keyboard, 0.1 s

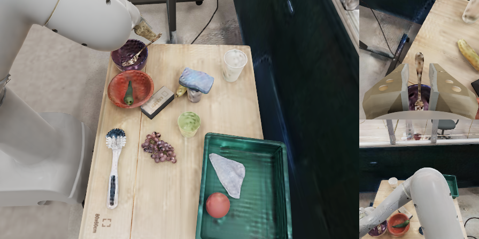R -107 712 727, 53 81 23, 40 0 -92, 34. Camera 853, 0 89 45, 100 0 0

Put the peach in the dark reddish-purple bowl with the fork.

> d5 r10 s11 z42
